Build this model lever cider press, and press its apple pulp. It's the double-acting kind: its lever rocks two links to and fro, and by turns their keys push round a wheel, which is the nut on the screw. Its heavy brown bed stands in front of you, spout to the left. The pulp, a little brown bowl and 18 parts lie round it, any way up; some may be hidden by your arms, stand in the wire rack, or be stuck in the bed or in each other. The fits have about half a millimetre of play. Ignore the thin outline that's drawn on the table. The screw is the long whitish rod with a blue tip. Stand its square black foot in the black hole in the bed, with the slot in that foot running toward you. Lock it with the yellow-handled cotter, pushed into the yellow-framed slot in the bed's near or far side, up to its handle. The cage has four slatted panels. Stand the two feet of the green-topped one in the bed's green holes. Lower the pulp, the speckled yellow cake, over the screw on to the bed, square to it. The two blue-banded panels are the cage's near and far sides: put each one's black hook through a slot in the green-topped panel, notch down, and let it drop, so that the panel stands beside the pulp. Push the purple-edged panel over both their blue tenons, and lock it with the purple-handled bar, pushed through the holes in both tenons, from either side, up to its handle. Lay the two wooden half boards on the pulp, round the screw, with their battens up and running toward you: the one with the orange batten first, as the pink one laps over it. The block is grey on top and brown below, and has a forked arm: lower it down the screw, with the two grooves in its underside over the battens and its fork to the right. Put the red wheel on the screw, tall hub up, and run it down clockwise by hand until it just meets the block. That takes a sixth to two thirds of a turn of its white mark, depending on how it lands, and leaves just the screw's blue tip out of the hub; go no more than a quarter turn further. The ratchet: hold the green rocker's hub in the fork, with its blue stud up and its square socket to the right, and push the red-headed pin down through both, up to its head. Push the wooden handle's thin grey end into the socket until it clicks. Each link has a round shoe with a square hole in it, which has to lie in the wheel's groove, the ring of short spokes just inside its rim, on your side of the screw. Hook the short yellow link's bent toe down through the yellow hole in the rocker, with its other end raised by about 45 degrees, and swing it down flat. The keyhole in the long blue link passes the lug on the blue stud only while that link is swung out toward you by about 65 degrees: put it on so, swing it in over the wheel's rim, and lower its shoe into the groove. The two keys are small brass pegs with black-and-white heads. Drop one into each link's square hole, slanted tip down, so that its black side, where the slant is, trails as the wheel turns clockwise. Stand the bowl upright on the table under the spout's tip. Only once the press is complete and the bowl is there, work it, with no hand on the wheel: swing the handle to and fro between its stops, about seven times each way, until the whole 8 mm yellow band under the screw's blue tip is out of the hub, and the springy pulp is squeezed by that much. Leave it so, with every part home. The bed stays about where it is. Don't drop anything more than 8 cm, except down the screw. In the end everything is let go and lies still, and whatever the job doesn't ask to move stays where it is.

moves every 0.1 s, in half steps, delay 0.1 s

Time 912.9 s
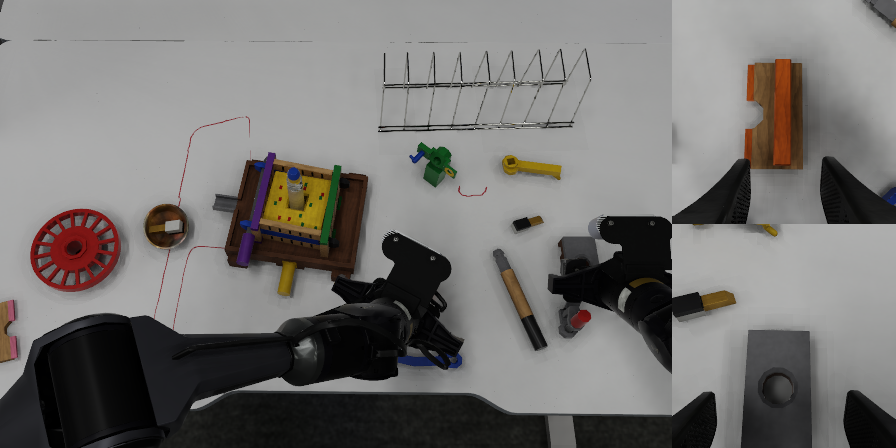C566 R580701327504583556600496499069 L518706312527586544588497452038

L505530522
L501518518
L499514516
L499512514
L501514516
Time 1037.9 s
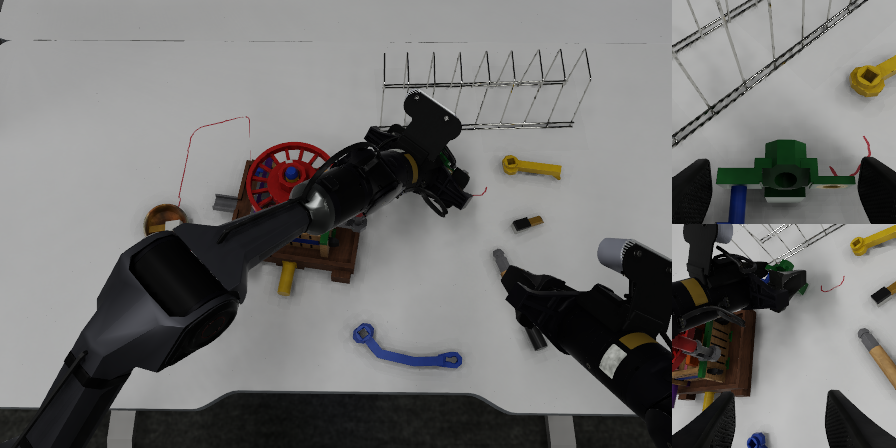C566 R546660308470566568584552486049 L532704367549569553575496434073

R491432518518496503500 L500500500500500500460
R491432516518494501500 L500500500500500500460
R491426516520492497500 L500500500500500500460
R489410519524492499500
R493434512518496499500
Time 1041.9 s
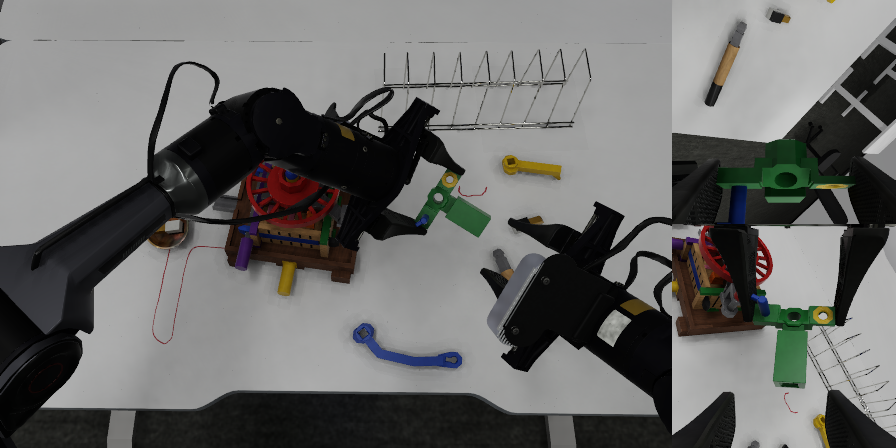C566 R537649309461557572546444569049 L528655323575566504546443568068

L497496478484498497490
L497496478484498495490
L499496484490498496490
L502496490
L502496496
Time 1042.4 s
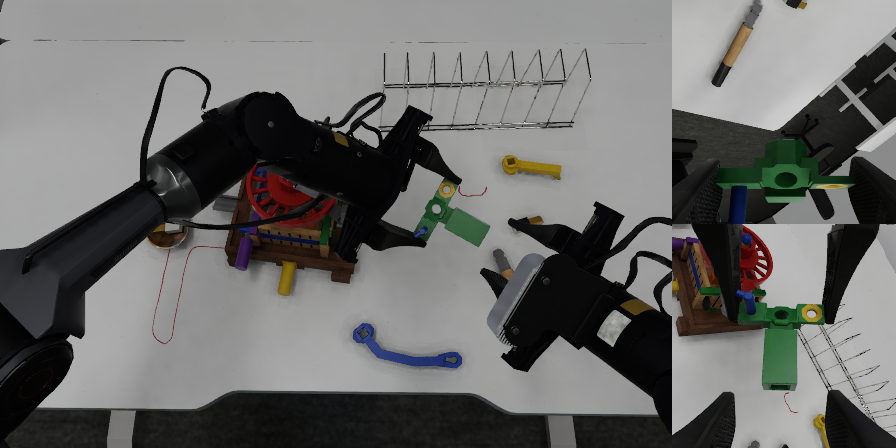C566 R537649309461557572546444569049 L528655320576565500543449574068

L502496496
L502496496
L502496496
L502496498
L502498498
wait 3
R496506506
R494512510498500500500
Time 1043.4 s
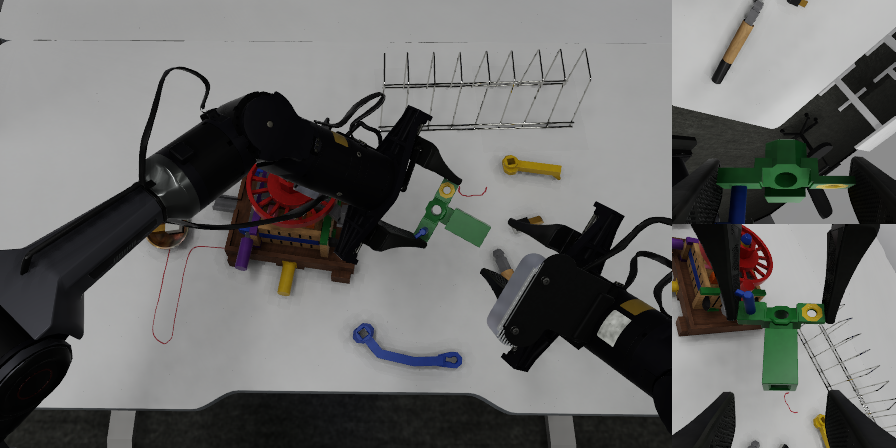C566 R537649309461557572546444569049 L528654319577564500543449575068

R489520521
R485520527
R481520527
R487512519
R489508517
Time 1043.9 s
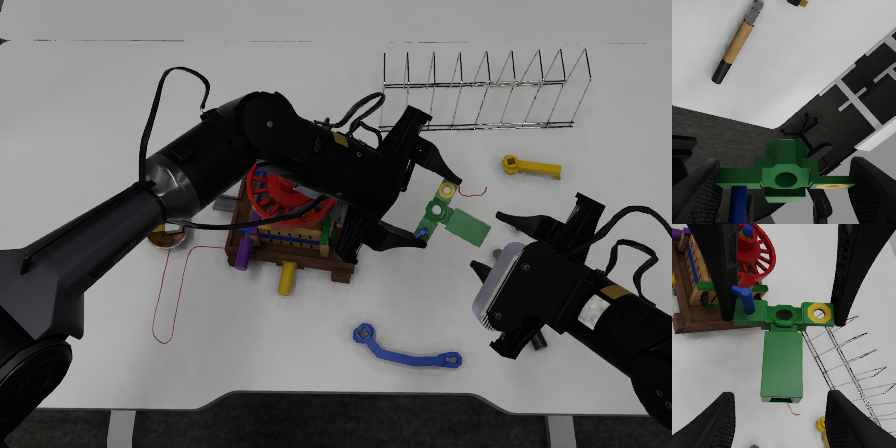C566 R535654314462559571544444570049 L528654319577564500543449575068

R489508515
R489510515
R489510515
R491510514
R489510515
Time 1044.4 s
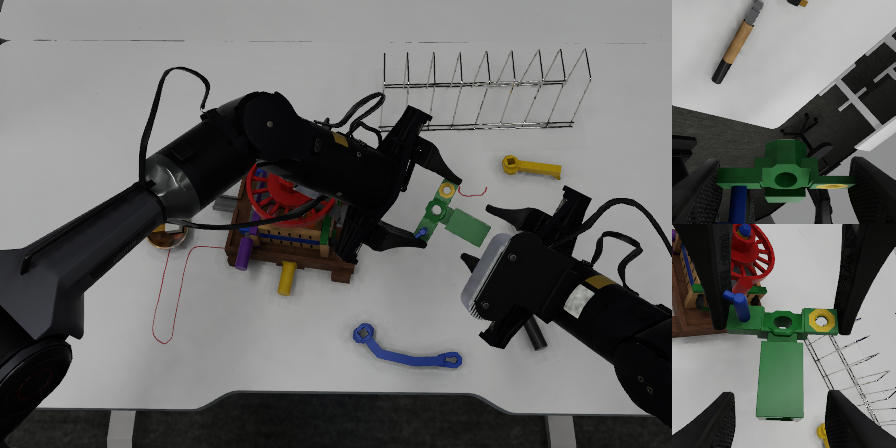C566 R533656316462559571544444570049 L528654319577564500543449575068

R490506510
R494504506
R496500502
hold
hold
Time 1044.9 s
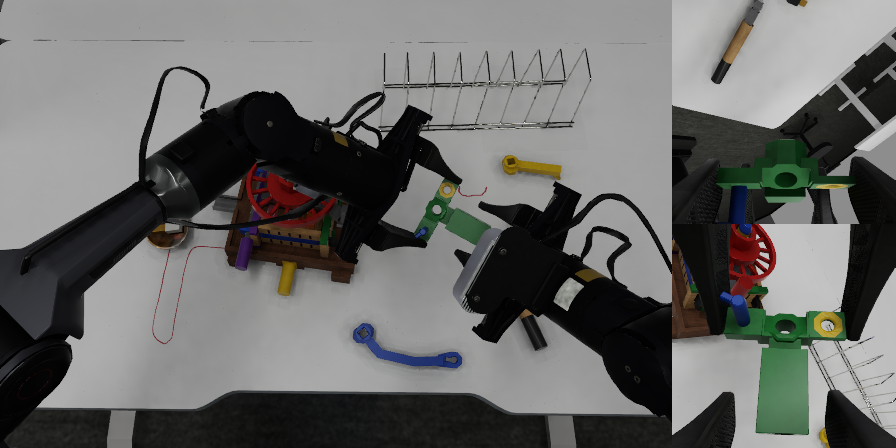C566 R532657318462559571544444570049 L528654319577564500542449575068

hold
R498500502500502502460
R498500500500500502460
R500500500500500502466
R500500500500498498477
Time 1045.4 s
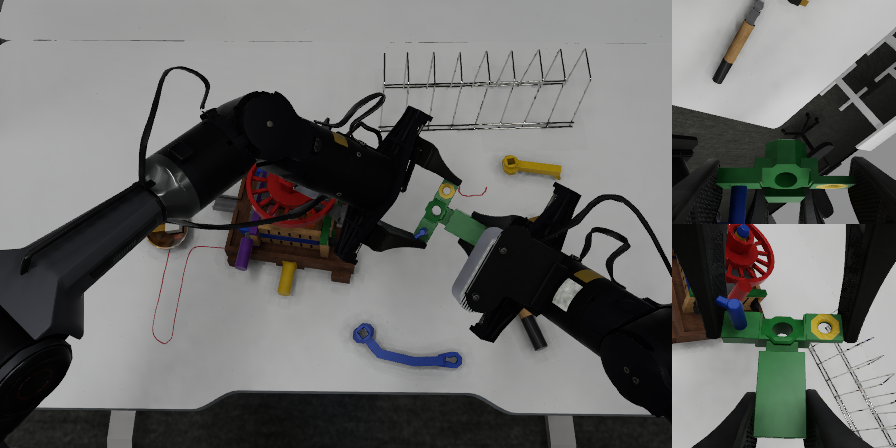C566 R532657318461559571546445570024 L528654319577564500543449575068

R500500500500500498477
R500500500500500500477
hold
hold
hold
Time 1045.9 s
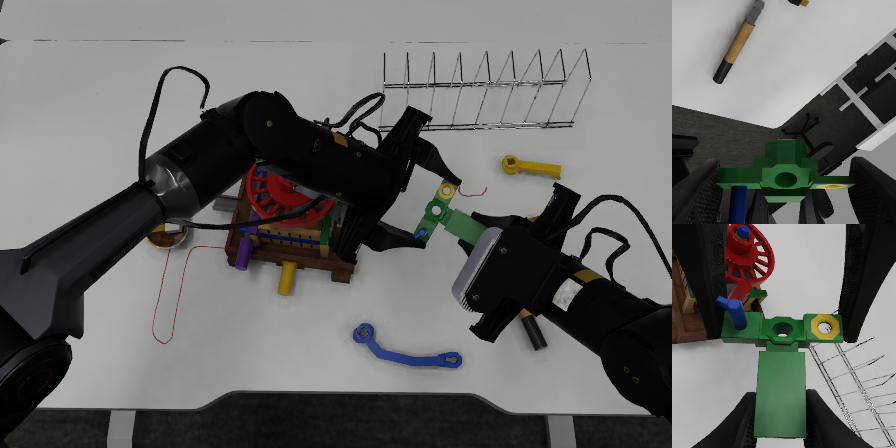C566 R532657318461558571546445570024 L528654319577564500543449575068

hold
hold
hold
L500500502500500500514
L500500502500500500513
L480484501500500500510
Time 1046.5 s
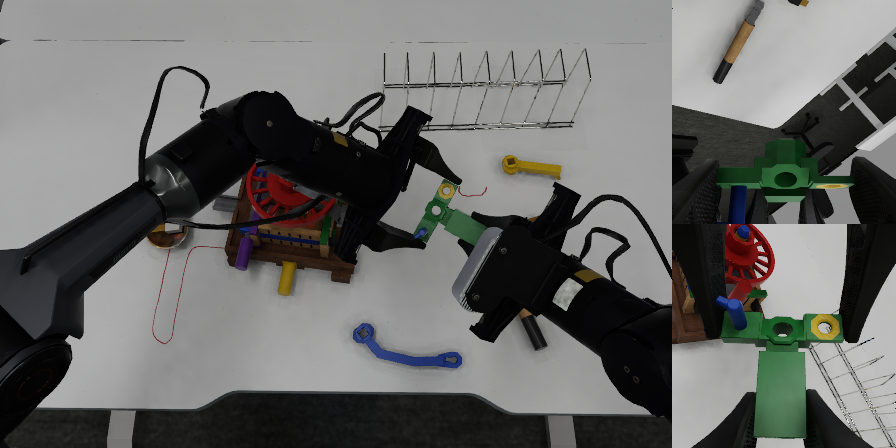C566 R532657318461558571545445570024 L528654319577564500543449575074

L462474500
L446464496
L440462495
L443482517488490503500
L448506540474478505500
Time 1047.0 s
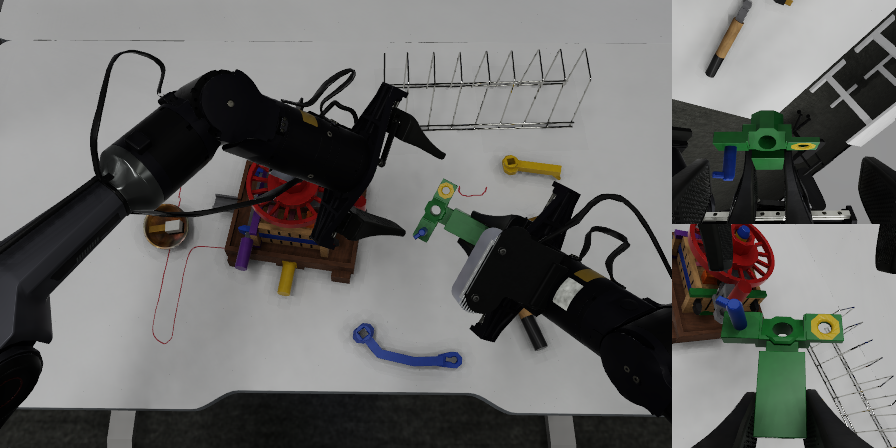C566 R532657318461558571545444570024 L521646321578562502540447575080

R495520516486496495490 L450530548464472506500
R490540535469490487490 L452542548460470506500
R482552543463482488490 L452560534458474508500
R476558543460478492490 L453568524456476510500
R472560535462474500490 L453580512452478510500
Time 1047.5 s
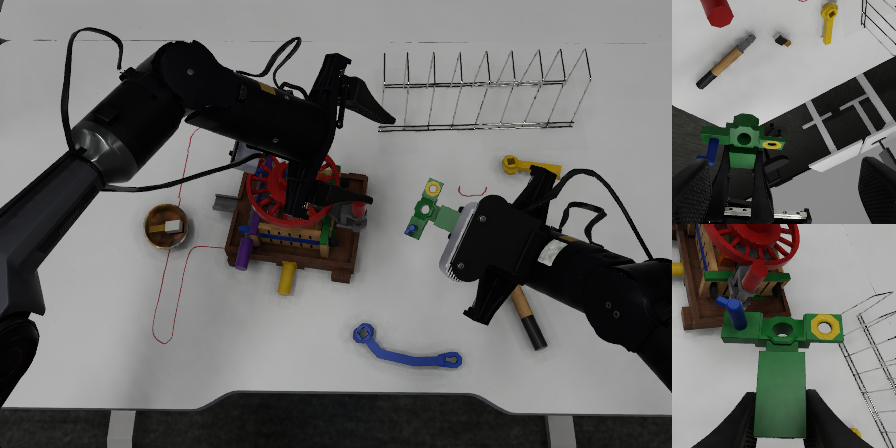C566 R529666323461574555537458583024 L511650334576565506520467592080

R469562529462472508490 L452588502451478512500
R479540517476480507490 L466568494462486510500
R481532513480480511490 L469562489466488510500
R481530513483482515490 L469558487468490507500
R481530515483482515490 L469560485468490507500
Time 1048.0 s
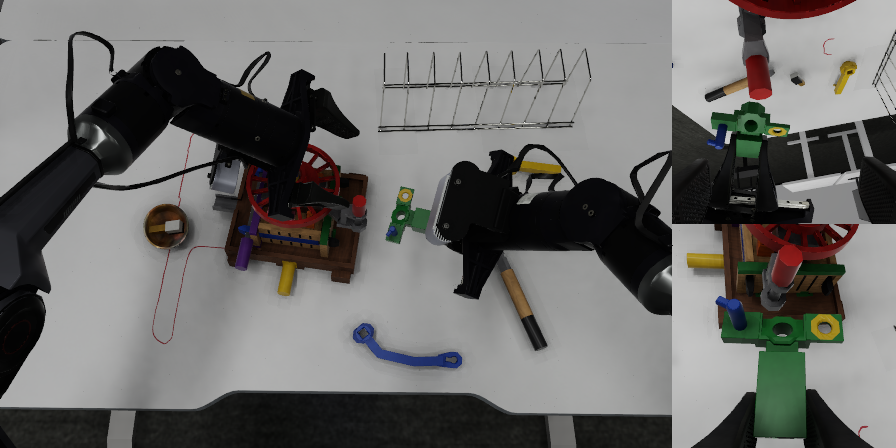C566 R525676327452581534528477593024 L505659337573569502509488599080

R484520509489486513490 L475552487474494507500
R488514509491488512490 L485536485482498505500
R490512508493490512490 L493522484488502503500
R490512508495490512490 L495518484490504502500
R490510508495492512490 L495516484490504502500
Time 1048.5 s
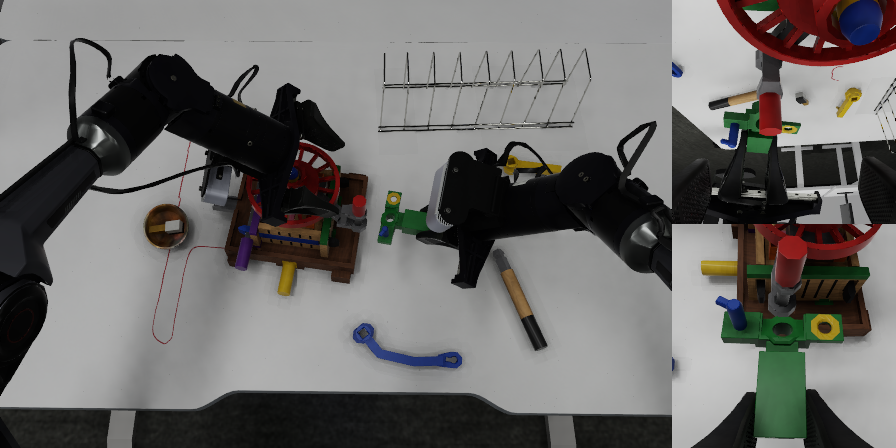C566 R523682329443579522523489597024 L502664337571570499504497600080

R490506506495492512490 L495516484490504502500
R490504506496492510490 L495516486492502502500
R492504506496492510490 L495514488494502502500
R492504506496492510490 L496510492
R494498504498494508490 L498506496
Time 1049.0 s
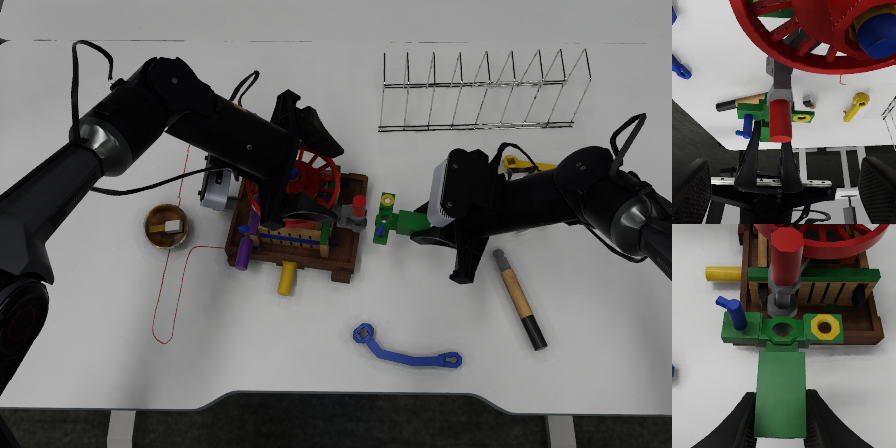C566 R522686331438577517520495598024 L502666335571571496505500600080

R496494500500496506490
R498490500
R498490500
R498490498
R498492498
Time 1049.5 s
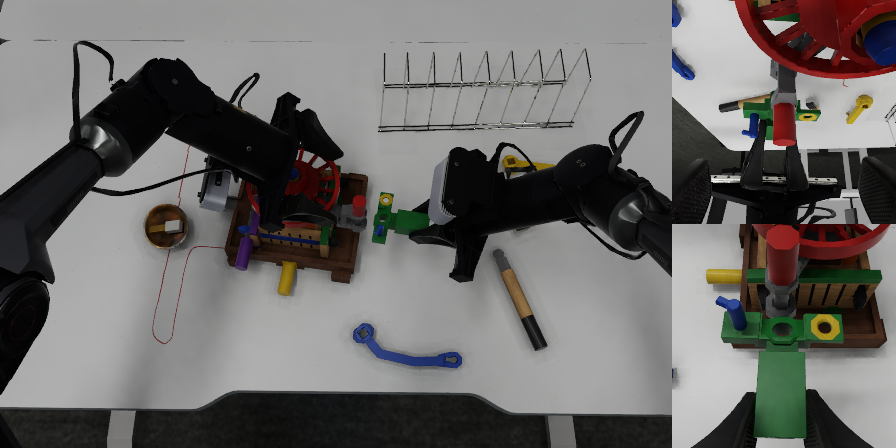C566 R521686331436576516519496598024 L502666335571571496505501600080

R498492500
R500494500
hold
hold
hold
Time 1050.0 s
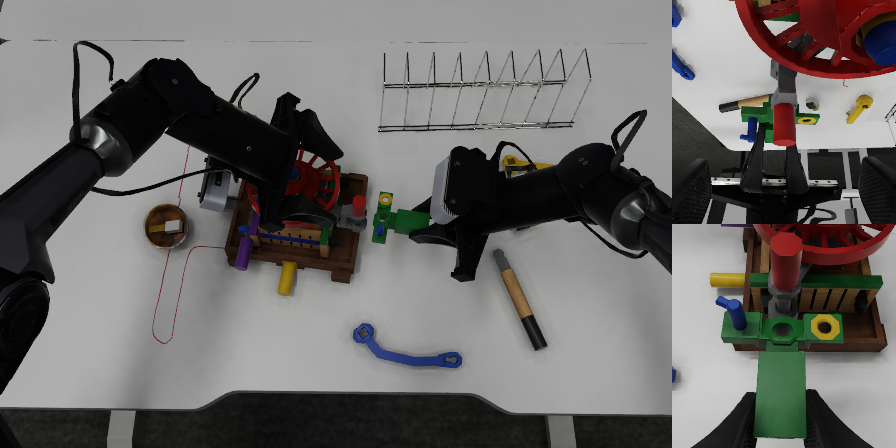C566 R521685331435575515518496598024 L502666335571571496505501600080

hold
L512512497500500500460
L524522495498500500460
L522520499500500500471
L528520497500500500491
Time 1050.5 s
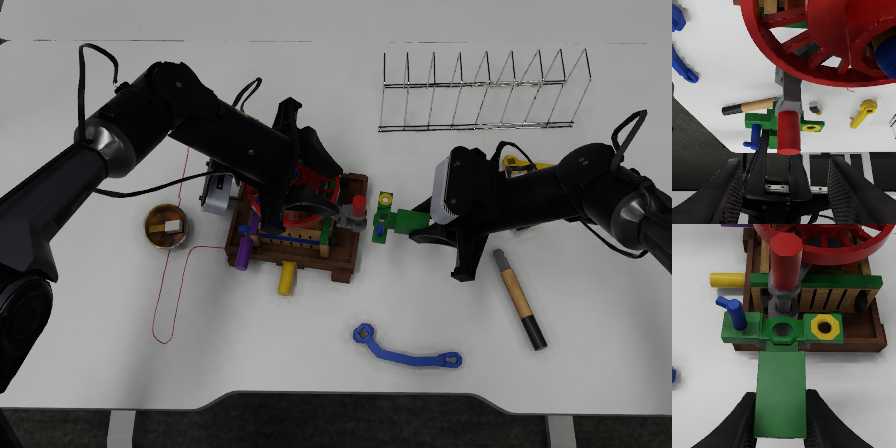C566 R521685331435575515518496598024 L502669334570571494506503600042

L530518499
L530516499
L522510501
L520508501
L520508501
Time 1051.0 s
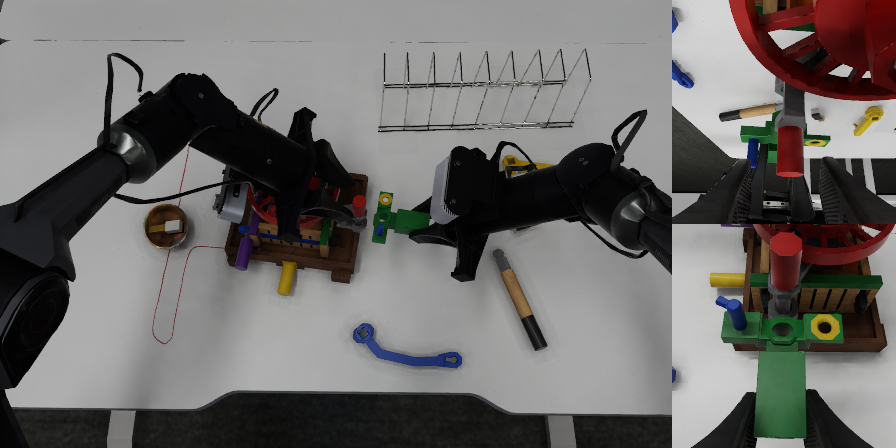C566 R521685331435575515518496598024 L506673334569572494505503600037

L520508499
L520508499
L522508499
L520508501
L516504501
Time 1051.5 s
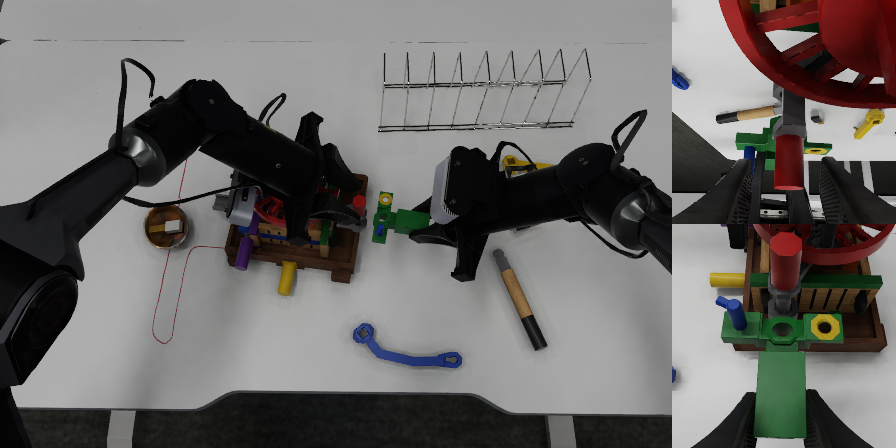C566 R521685331435575515518496598024 L509675334569572494505504600037

L512500501
L510496502
L510496500
L508496500
L506498500
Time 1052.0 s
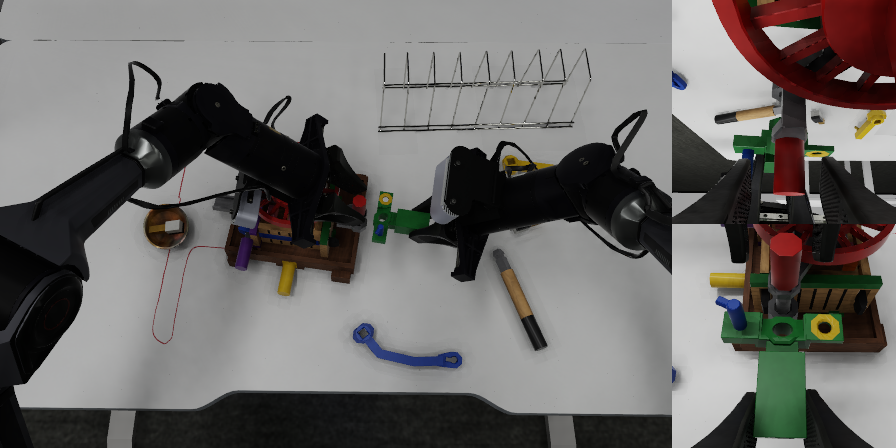C566 R521685331435575515518496598024 L510676334570571495505503600037

hold
hold
hold
hold
L500498500500500500464
L500498500500500500464
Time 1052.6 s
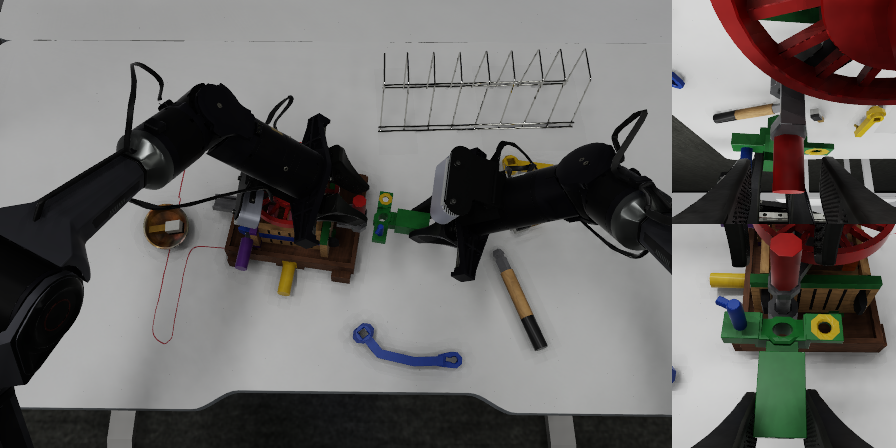C566 R521685331435575515518496598024 L510675334570571495505503600021

L500500500500500500479
L500500500500500500485
L500498500500500500485
L500498500500500500485
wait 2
L500494500
L500488500
L498484500
L500480500
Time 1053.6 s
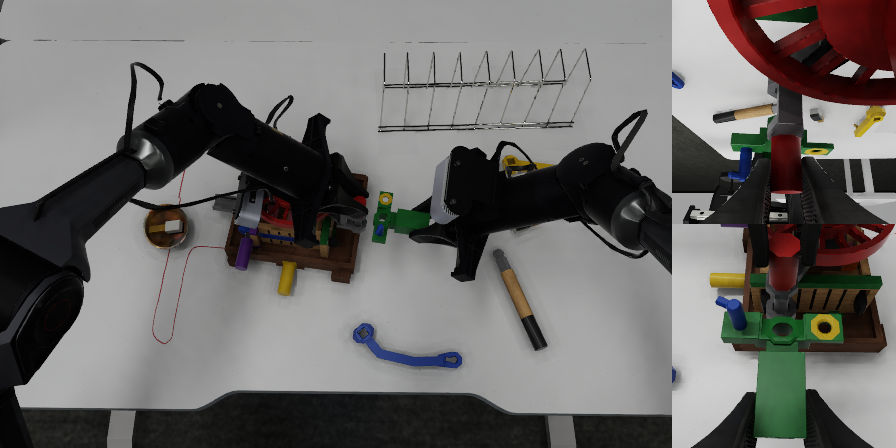C566 R521685331435575515518496598024 L510675334570571495505502600016

L500474498
L498470498
L498472498
L500470498
L500470500
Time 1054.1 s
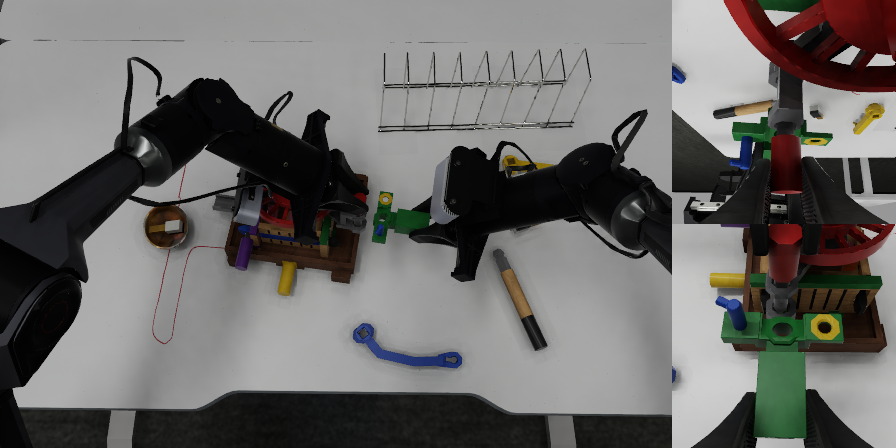C566 R521685331435575515518496598024 L510673334570571495504503600016

L498474500
L498474498
L498472498
L498474498
L498474498
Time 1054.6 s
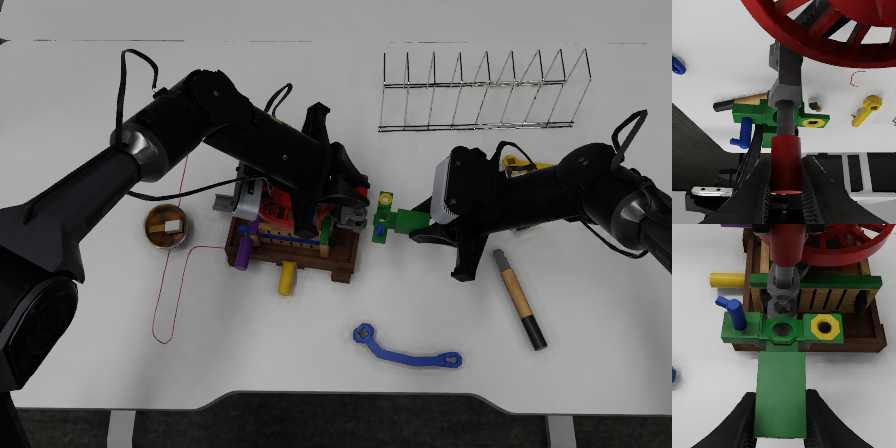C566 R521685331435575515518496598024 L510669334570571495504503600016

L498472498
L498474498
L498474498
L498474498
L496476498
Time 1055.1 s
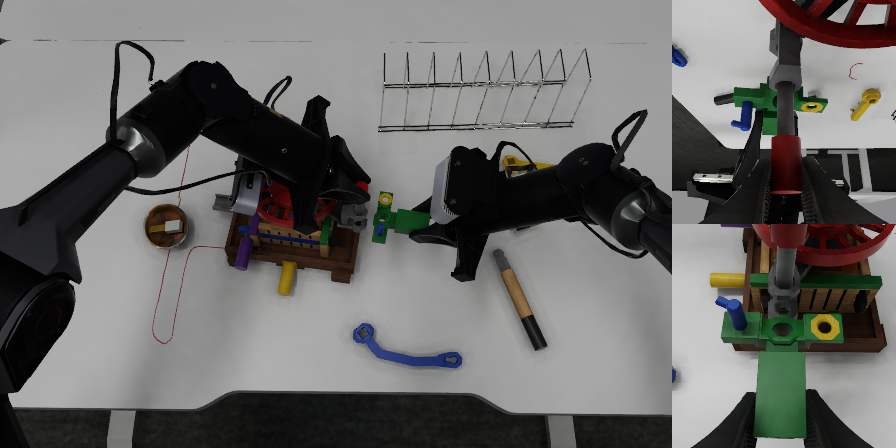C566 R521685331435575515518496598024 L510667334570571495504503600016

L496474496
L496472496
L496476498
L498482498
L496486498
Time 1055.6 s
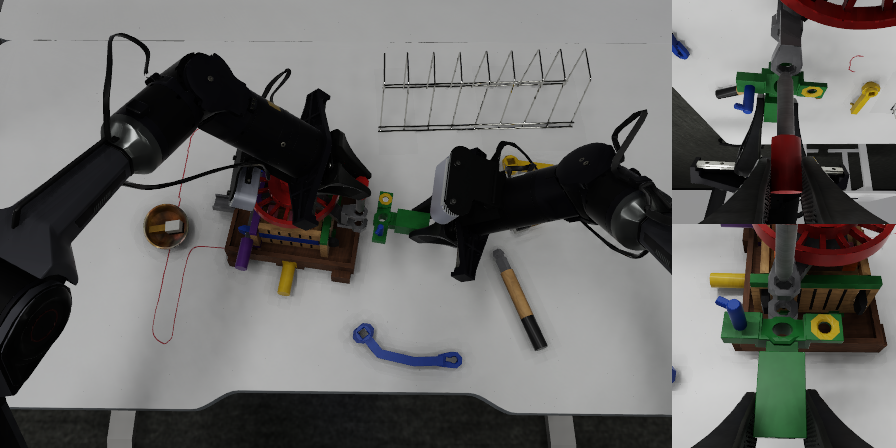C566 R521685331435575515518496598024 L511663334570571495504503600016

L496488498
L498490498
L498490500
L498492500
L498494500
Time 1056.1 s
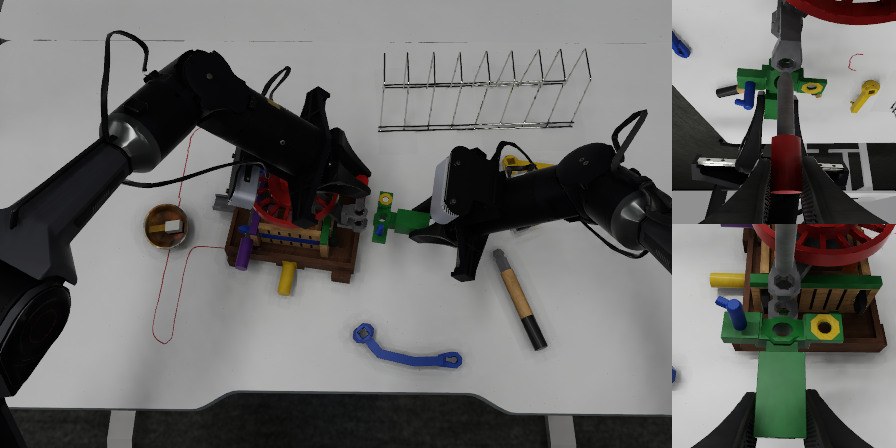C566 R521685331435575515518496598024 L510663334570571495505503600016

hold
hold
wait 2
L500502502500488500490
L502502502500476500490
L502504502500466500490
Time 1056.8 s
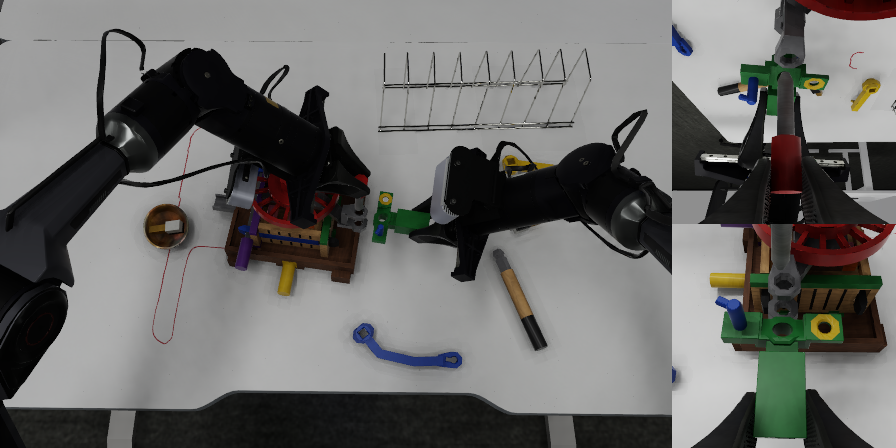C566 R521685331435575515518496598024 L510661334570571496503503600016

L504508506500462498490
L500508506500462498490
L498508506500462498490
L498506506500474498490
L500506504500486500490
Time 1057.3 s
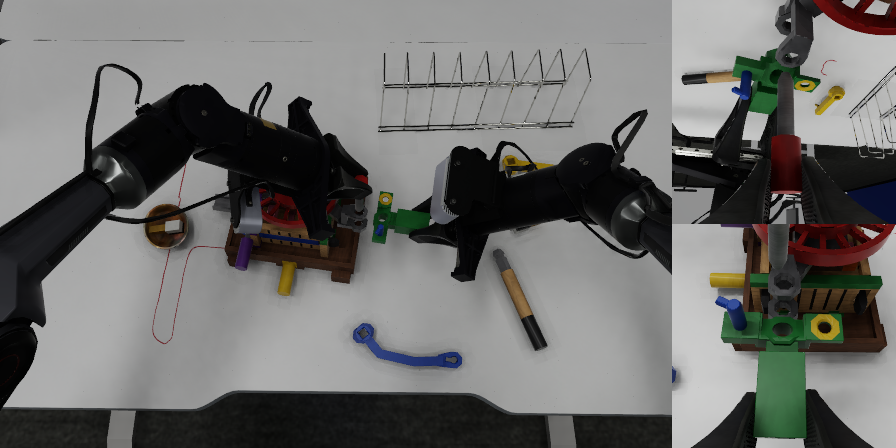C566 R521685331435575515518496598024 L511661335570571513479503598016

L498508504
L498508502
L500508502
L500508502
L500506500
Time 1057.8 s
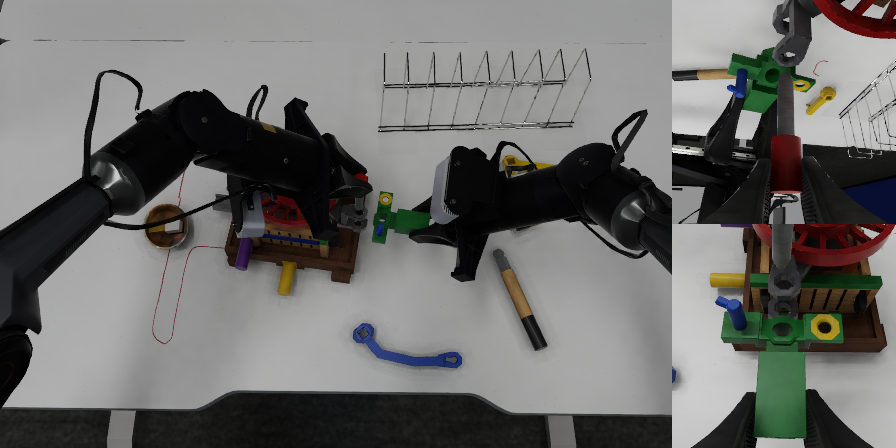C566 R521685331435575515518496598024 L510661336569571515475503597016

L500506500
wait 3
R494502502
R488504503
R486504503
R482504505
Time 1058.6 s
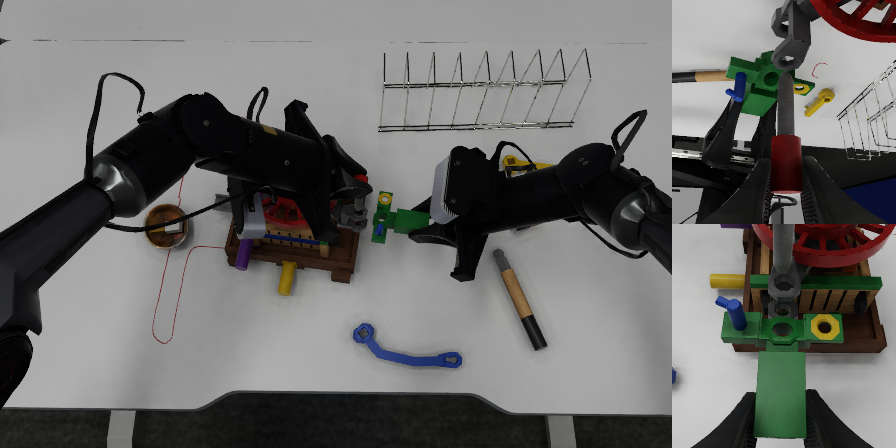C566 R520685331435574515518496598024 L510662336569571516475503597016

R480506507
R482508509
R482508511
R483508513
R485506515
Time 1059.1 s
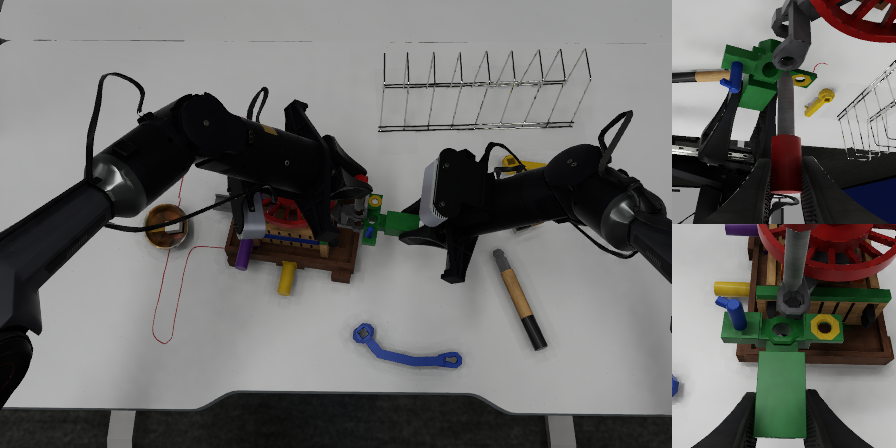C566 R518685331435574515517495598024 L510662336569571516475503597016

R483506513
R480506511
R480506511
R484506511
R490506510
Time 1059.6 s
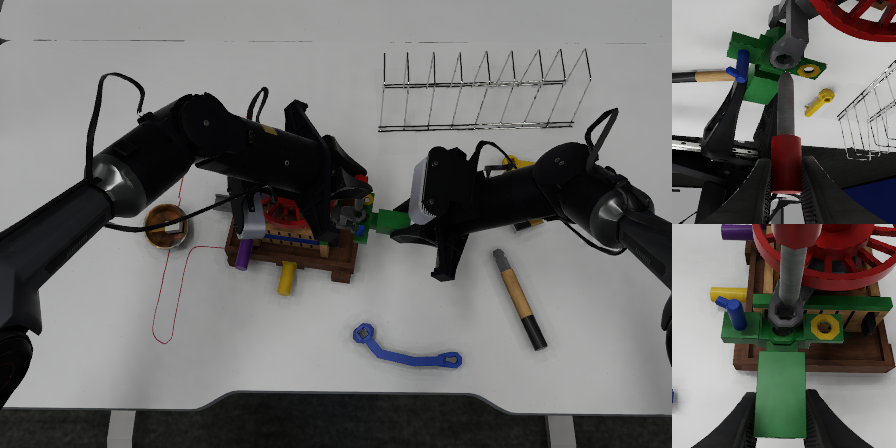C566 R515686331435575515517495598024 L510662336569571516475503597016

R492506508
R494504508
R494504508
R494504508
R494504508
R496504506
R496502506
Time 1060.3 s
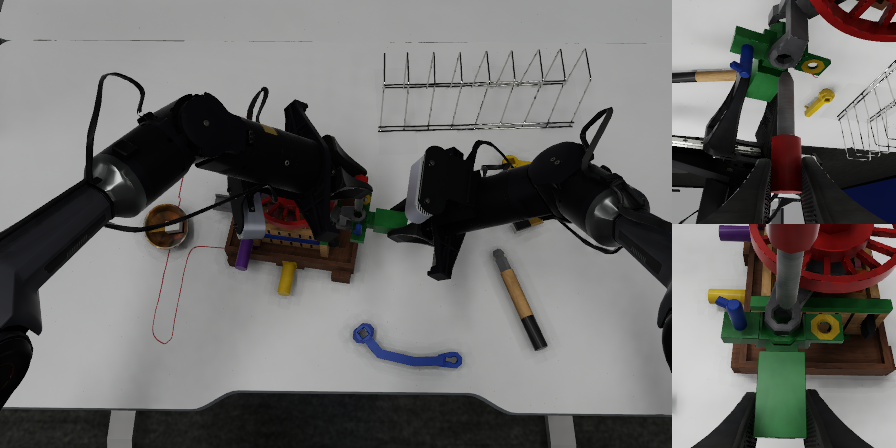C566 R514686332435575515517495598024 L510662336569571516475503597016

R498500504
hold
hold
hold
R498500496500504498490
R494500492502508498490
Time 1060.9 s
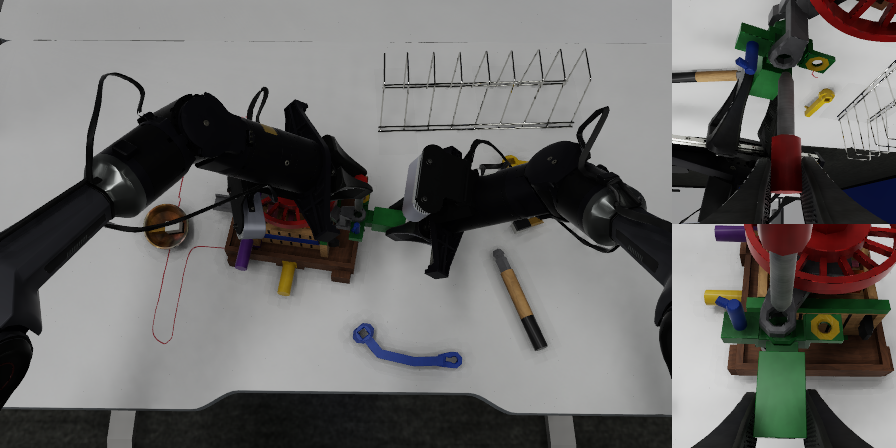C566 R514687332436575515518495598024 L510662336569571516475503597016

R496500492502506498490
R500500492
R504500494
R504500494
R504500494
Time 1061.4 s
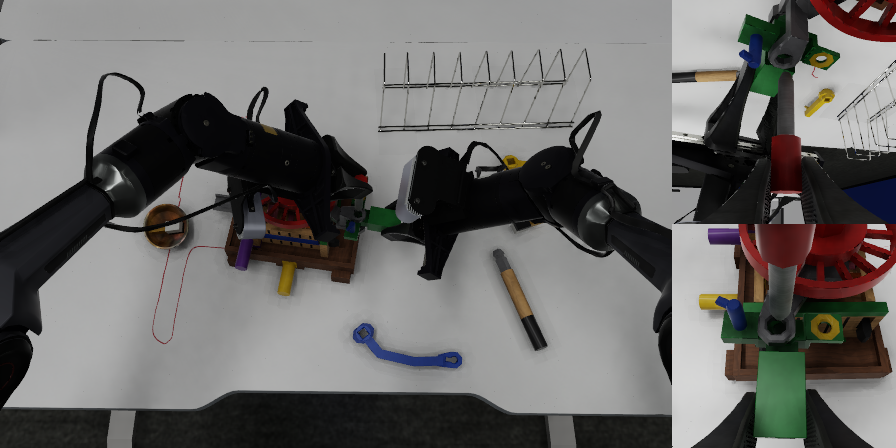C566 R513687332437575518521495598024 L510662336569571516475503597016

R504500494
R502500496
hold
hold
hold
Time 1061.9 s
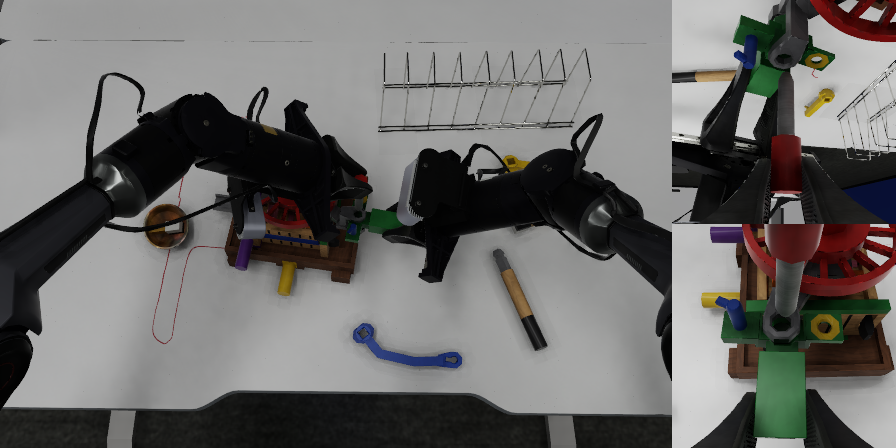C566 R513687332437575518521495598024 L510662336569571516475503597016

L496504498504502498490
L492508496508504496490
L494510498506504496490
L496506504
L498498506
L496498506
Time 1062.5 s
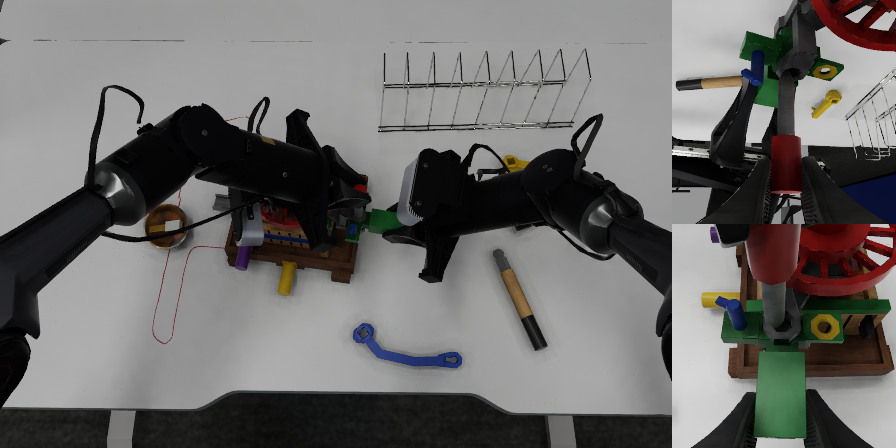C566 R513687332437575518521495598024 L510664334570570515478500598016

L496498506
L496498506
L496498506
L496498506
L496498504
L498498504
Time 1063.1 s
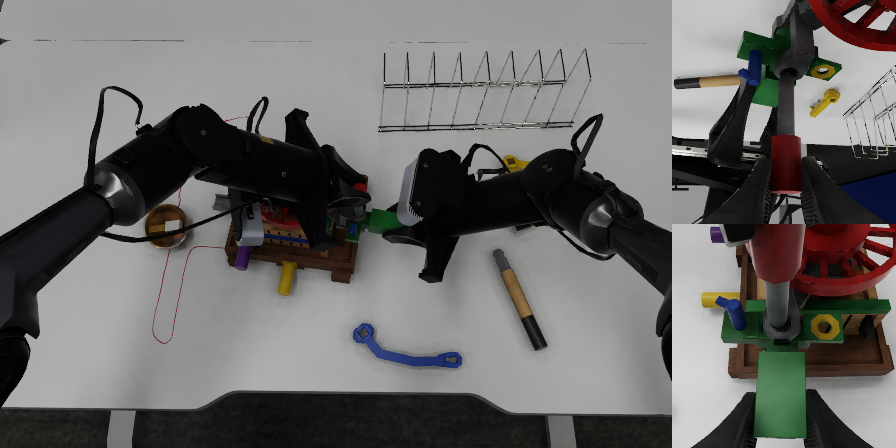C566 R513687332437575518521495598024 L510664334570569516478501597016

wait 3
L500502502
L500504502
L500508502
L500514502
L500520502
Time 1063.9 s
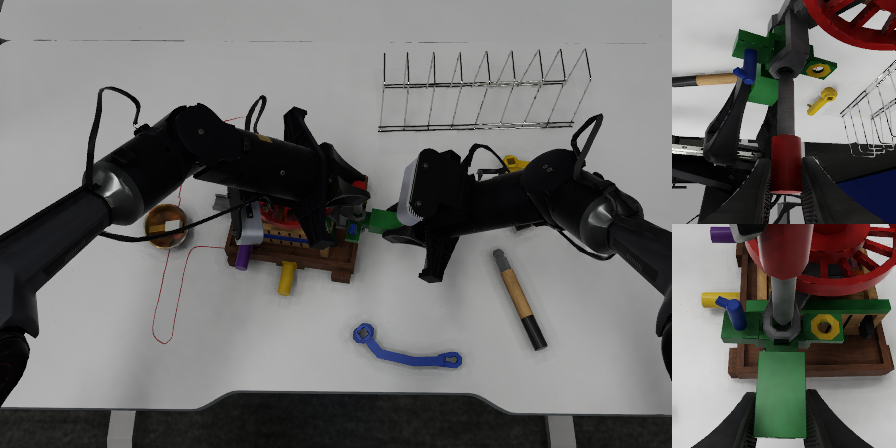C566 R513687332437575518521495598024 L510664335571569516477500597016

L500522500
L500522500
L500522500
L500524500
L500524500
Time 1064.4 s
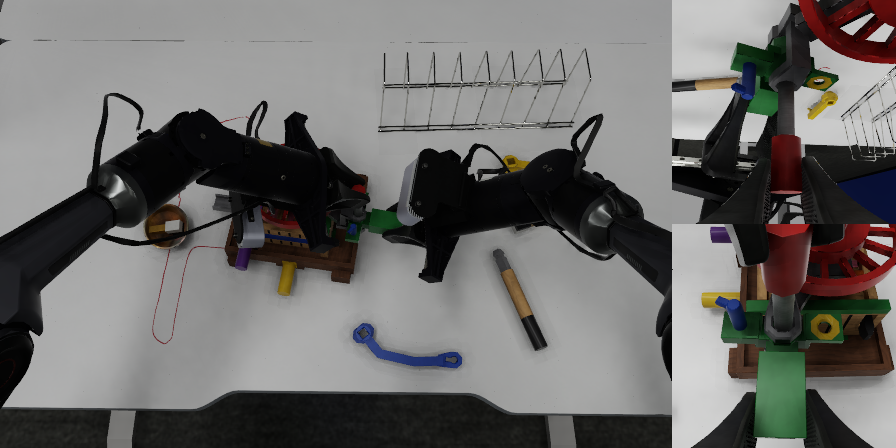C566 R513687332437575518521495598024 L510667335571569516477500597016

L500524500
L500524500
L500524500
L500528500
L500532500
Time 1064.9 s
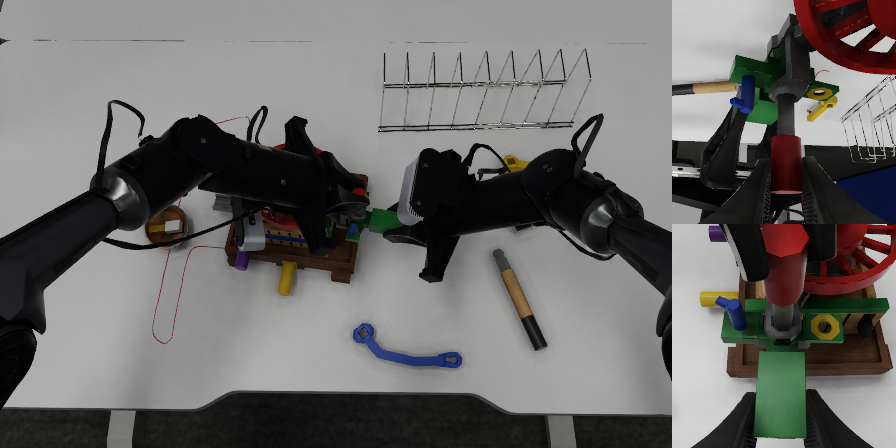C566 R513687332437575518522494597024 L510669335571568517477499597016

L500532498
L500536498
L500542498
L500500500500500500490
L500500500
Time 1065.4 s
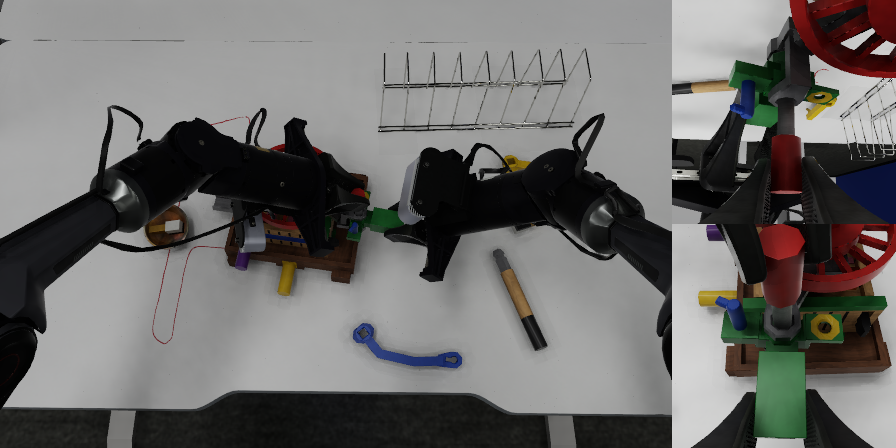C566 R514687332437576519522495597024 L510669335572567517477499597016

L500506500
L500506498
L504510496498500506490
L506514496497500512490
L508518496495498518490
L508522496495500520490
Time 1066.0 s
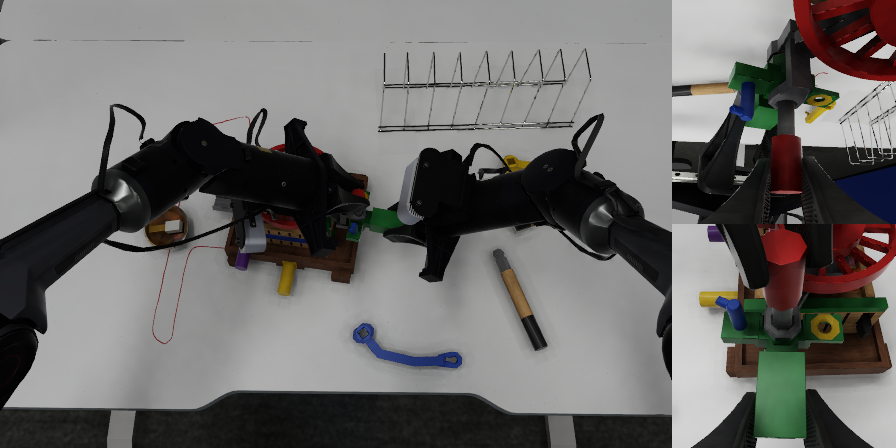C566 R513687332437576518522494597024 L510670335570570518476500597016

L504524496497500512490
L498526498498500504490
L496524498500502498490
L498526500494502498490
L498528500490502500490
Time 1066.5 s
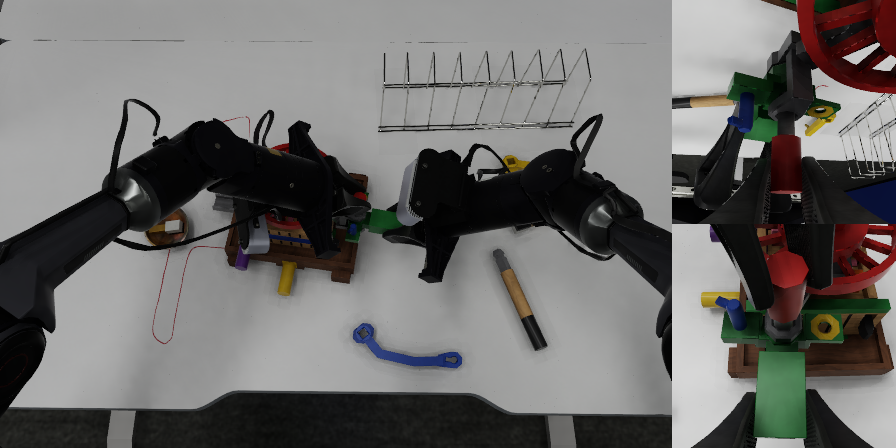C566 R513687332437576518522494597024 L510672335568572517476500597016

L504530496490502504490
L506532496490502510490
L506530494492502510490
L500534494496502508490
L498536494498502504490
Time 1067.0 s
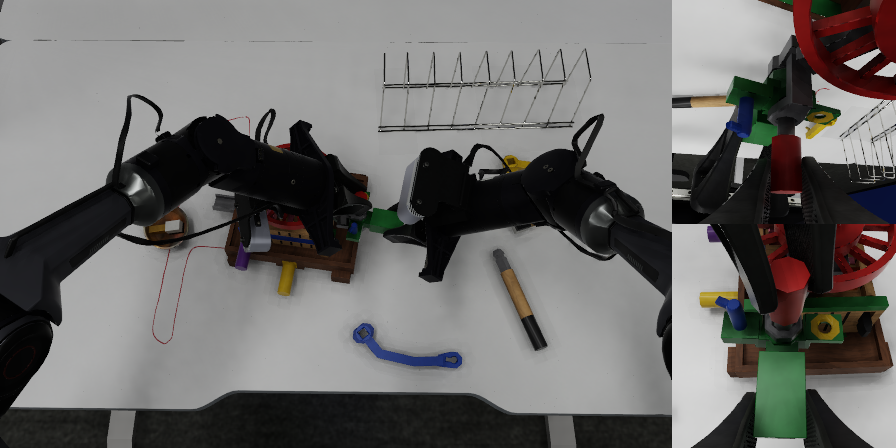C566 R513687332437576518523495597024 L511673336567572515475502597016

L498536494
L496536494
L498530496498500506490
L500524498500500504490
L500522498
